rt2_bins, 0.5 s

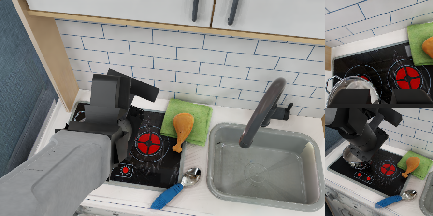R 369 31 112, 60 7 -80, -17 -96 -21, 5. Camera 95 -108 679, 55 8 -83, 15 -99 0

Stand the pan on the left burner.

0 129 135 114 128 136 133 255
